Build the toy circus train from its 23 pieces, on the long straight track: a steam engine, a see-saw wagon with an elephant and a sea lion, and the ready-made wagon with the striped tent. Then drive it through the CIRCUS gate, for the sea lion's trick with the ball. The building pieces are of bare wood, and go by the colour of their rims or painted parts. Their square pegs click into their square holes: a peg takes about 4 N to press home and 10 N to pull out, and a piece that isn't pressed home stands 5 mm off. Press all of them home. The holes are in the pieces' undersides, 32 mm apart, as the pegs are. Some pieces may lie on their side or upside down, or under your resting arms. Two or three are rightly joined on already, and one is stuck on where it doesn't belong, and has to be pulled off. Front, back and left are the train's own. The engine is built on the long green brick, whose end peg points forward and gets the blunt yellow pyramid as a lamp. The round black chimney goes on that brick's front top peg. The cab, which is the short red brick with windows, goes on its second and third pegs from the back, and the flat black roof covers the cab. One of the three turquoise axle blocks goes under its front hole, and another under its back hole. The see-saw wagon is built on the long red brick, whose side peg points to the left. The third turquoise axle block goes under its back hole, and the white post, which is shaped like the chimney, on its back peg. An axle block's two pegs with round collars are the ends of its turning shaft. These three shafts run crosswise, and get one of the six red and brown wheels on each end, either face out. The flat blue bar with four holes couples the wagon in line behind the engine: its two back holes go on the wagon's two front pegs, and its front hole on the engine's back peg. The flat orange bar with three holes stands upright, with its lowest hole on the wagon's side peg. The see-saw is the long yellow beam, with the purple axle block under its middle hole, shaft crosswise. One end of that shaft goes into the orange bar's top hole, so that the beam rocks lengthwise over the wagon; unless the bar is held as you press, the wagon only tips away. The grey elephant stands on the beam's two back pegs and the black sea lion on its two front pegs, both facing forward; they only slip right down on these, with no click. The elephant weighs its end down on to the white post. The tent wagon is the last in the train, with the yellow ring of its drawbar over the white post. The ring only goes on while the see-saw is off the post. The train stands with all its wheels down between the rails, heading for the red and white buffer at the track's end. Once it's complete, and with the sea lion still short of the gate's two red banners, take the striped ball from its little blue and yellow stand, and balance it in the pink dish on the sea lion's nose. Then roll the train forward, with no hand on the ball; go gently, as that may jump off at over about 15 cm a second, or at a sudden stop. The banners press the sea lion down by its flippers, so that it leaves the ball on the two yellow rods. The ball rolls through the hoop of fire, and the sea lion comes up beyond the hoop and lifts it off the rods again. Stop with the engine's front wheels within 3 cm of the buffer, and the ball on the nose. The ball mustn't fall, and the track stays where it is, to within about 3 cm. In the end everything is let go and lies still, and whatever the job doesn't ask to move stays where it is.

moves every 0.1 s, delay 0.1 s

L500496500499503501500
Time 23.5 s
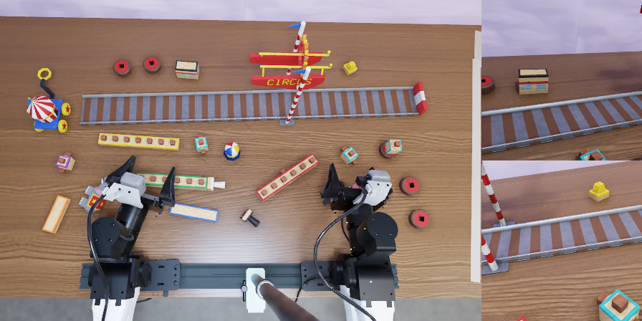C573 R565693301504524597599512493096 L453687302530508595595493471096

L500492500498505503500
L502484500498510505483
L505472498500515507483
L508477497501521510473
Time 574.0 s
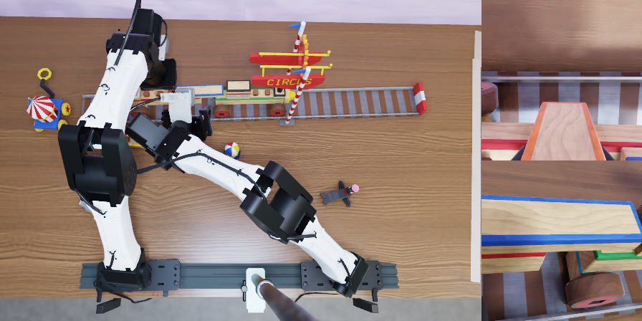C573 R474705344528551582595471486070 L450707363502597525600498503031

L496500497500500503490
L497500497500500503490
L497500498499500503490
L497500498499500503490
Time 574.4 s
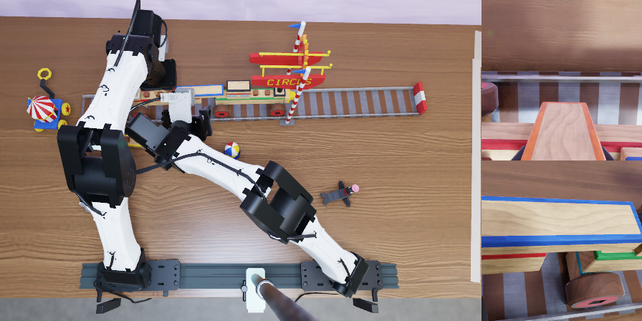C573 R474705344528551582595471486070 L450707362502597526600497503031

L497500498499500503490
L497500498
L497500498
L497500498
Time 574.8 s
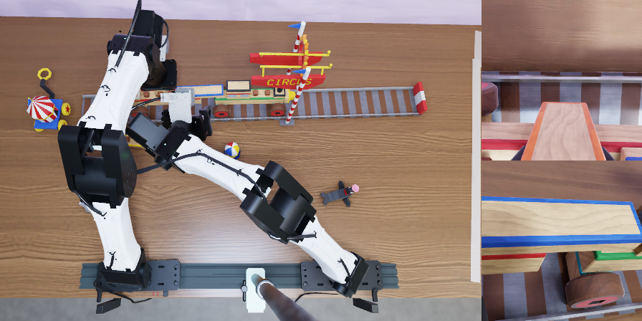C573 R474705344528551582595471486070 L450707362500597526600499503031

L497500498
L497500498
L497497500
L497493501
L498490502
L498489502
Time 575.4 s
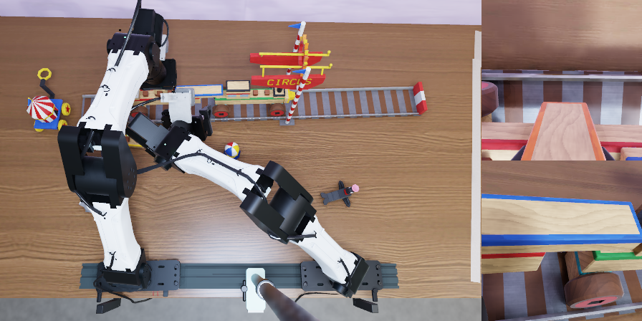C573 R474705344528551582595471486070 L450706362498597525600501503031

L503490504
L509492506501502496490
L513496508501502494490
L515498509502502492490
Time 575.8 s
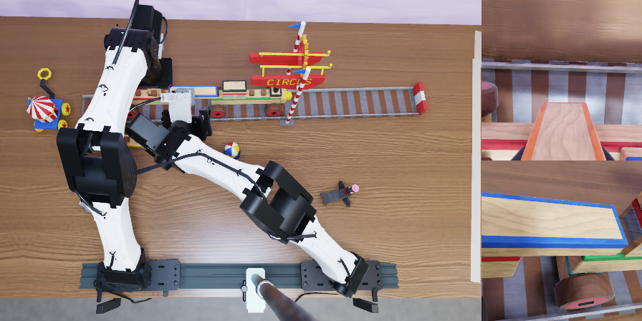C573 R474705344528551582595471486070 L446703361491597523600508504031

L516499510502502491490
L516499510503502491490
L516499510503502491490
L516499510503502491490
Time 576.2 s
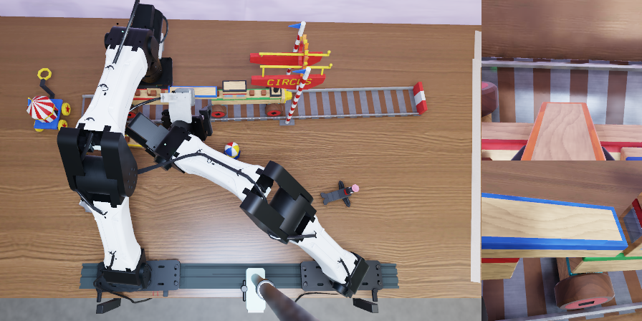C573 R474705344528551582595471486070 L446703361491597523600509504031

L516499510503502491490
L515499508503502492490
L512498507502501493490
L509497505502501494490
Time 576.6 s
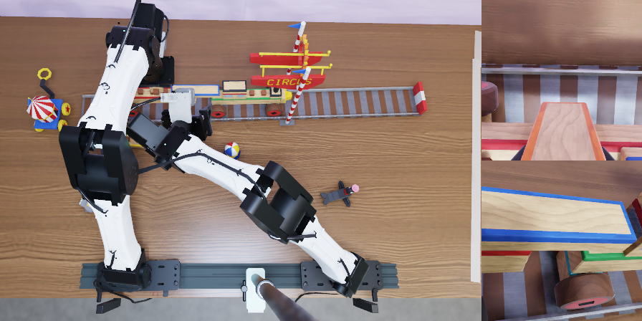C573 R474705344528551582595471486070 L448703362494597524600505503031

L505498503501500496490
L502499500
hold
hold
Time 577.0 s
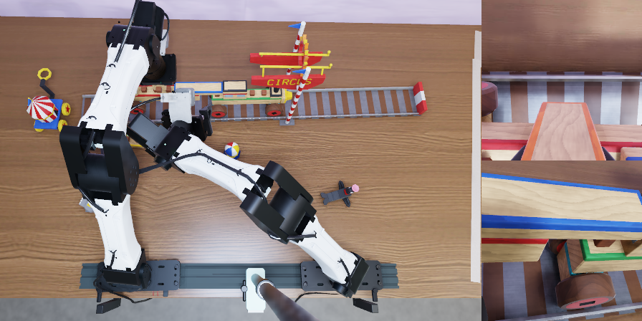C573 R474705344528551582595471486070 L450703363498597525600502502031

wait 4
L497502499
L497505498
L497506497
L499508497
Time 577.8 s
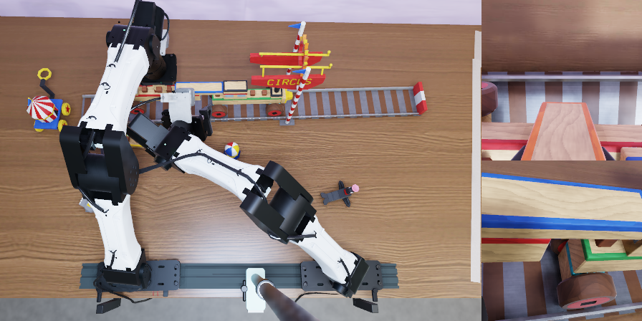C573 R474705344528551582595471486070 L450703363498597525600501502031

L501509496
L501505497
L500503497
L499501498
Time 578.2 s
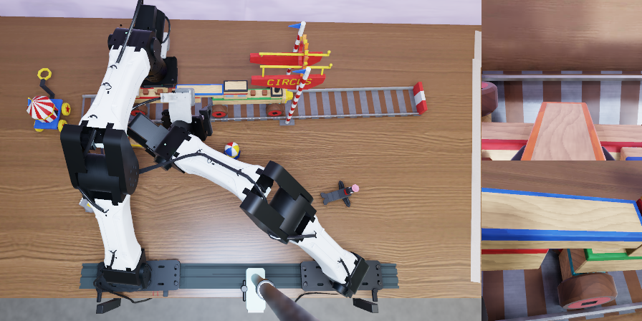C573 R474705344528551582595471486070 L450705363499597524600501502031

L499501497
L499501497
L499500497
L499499497
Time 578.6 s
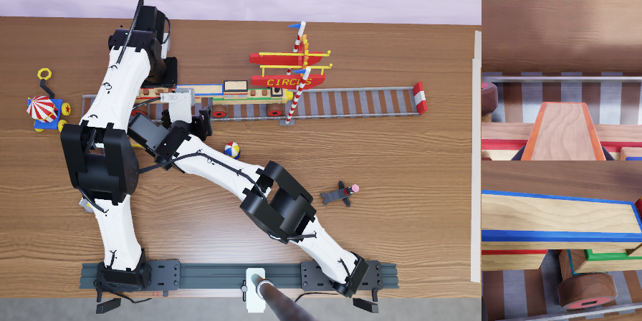C573 R474705344528551582595471486070 L451706363499597524600501502031

L498497498
L498496499
L499494499
L499494499
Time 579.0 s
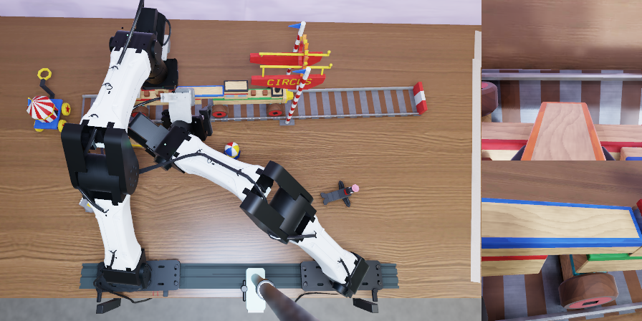C573 R474705344528551582595471486070 L451707362499597524600500502031

L499494499
L499495499
L499496499
L499498499
hold
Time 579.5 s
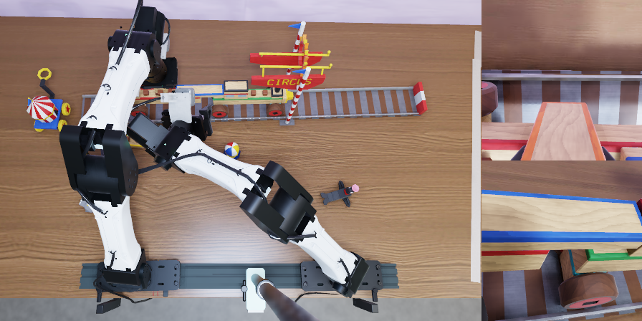C573 R474705344528551582595471486070 L451706362499597525600500502031

hold
hold
hold
hold
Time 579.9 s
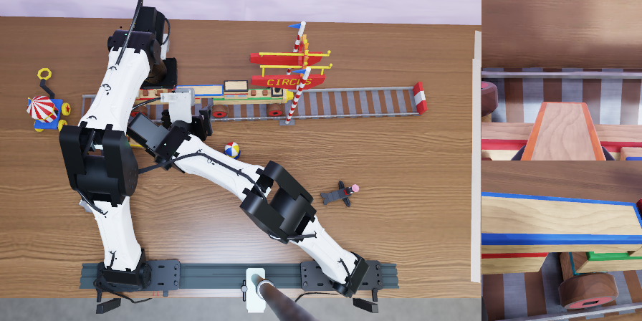C573 R474705344528551582595471486070 L450706362499597524600501502031

hold
L501502501
L501503501
L502504501
L502505501
L502506500
L502507501
L502505501
L502505501
L502505501
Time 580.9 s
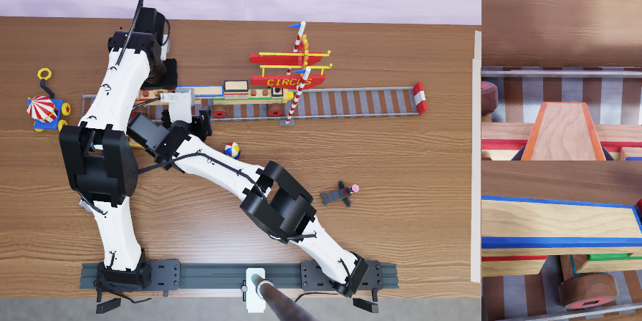C573 R474705344528551582595471486070 L450706362499597524600501502031

L502505501
L502505501
L502505501
L501504501
L500504501
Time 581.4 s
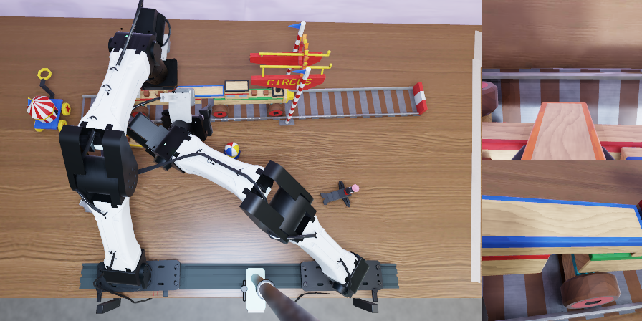C573 R474705344528551582595471486070 L451706362499597525600500502031

L500503499
L500503499
L500503499
L500503499
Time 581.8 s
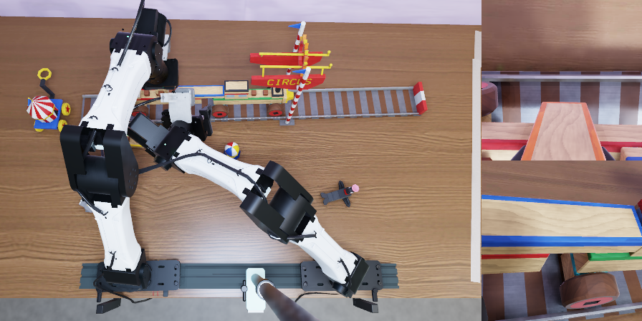C573 R474705344528551582595471486070 L451707362499597526600501502031

L500503499
L500503499
L500503499
L500503499
L500503499
L500502499
L499505499
L499507499499500498490
L499508499
L499509499
L501506500
L501505500
L500505500
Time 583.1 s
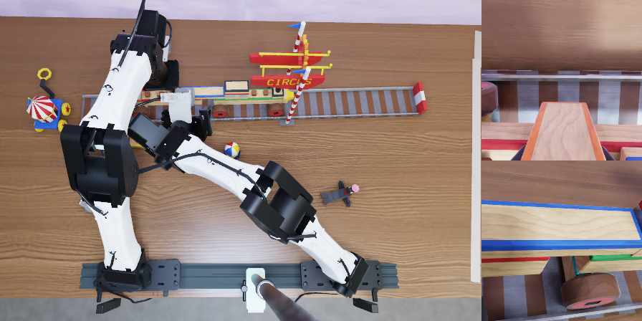C573 R474705344528551582595471486070 L451708362499597525600500503031

L500505500
L500505500
L500505500
L499504500
L499503499
L499503499
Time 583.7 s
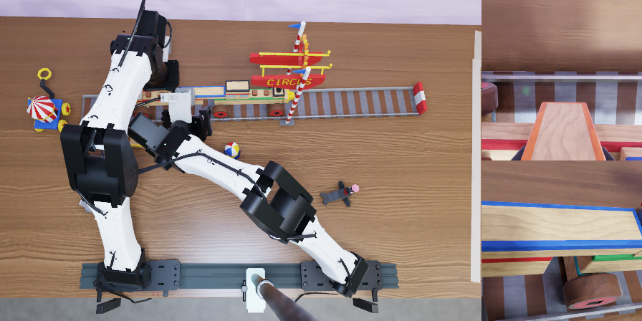C573 R474705344528551582595471486070 L451708362500597525600499502031

L499503499
L499503499
L499503500
L499502500
L500502500
L500502500
L500502500
L500502500
L500502500
hold
L500502500
hold
L500502500500500500518
L499502500500500500518
L500502500500500499517
L500496500
L500490502503498499500
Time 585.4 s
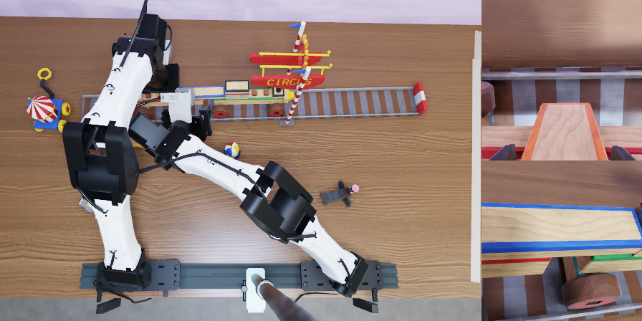C573 R474705344528551582595471486070 L451711361500597523600500501048

L501490502503498499500
L501490502503499499500
L501490501
L501491500
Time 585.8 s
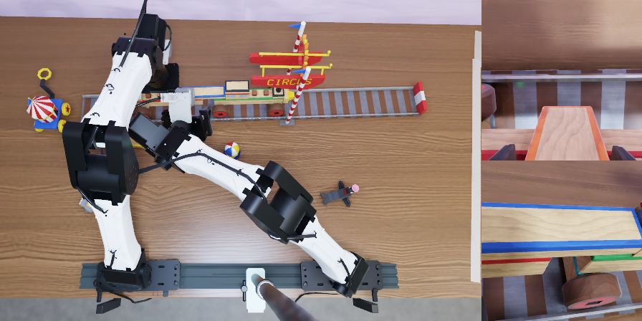C573 R474705344528551582595471486070 L451711362500597524600500501048

L501491500
L501491500
L501492501
L501495501
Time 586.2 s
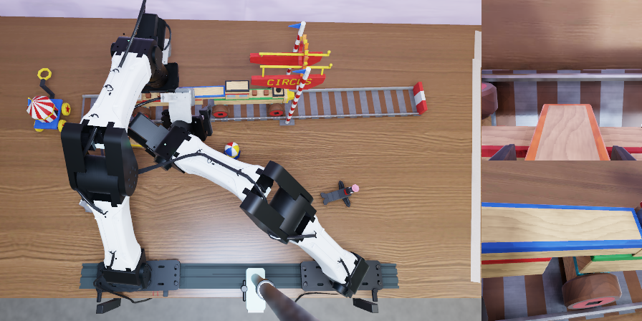C573 R474705344528551582595471486070 L451710362500597525600499502048

hold
hold
hold
R508499496499500501500 L500493507
R517498491498501501500 L500486513
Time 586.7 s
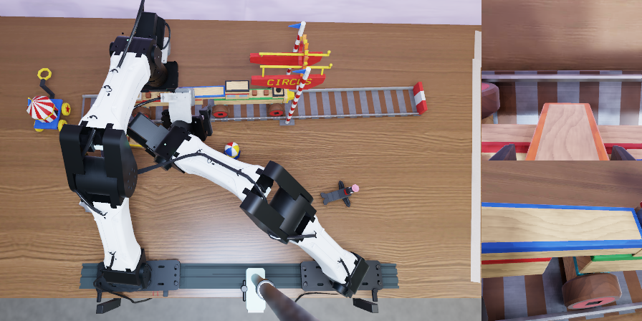C573 R474705344528551581595471486070 L451709362500597526600499502048

R529496484497501503500 L500475522
R533487482497501506500 L499478525497500500500
R527483487498501509500 L497496515492500501500
R526482490499502510500 L498502505493499499500
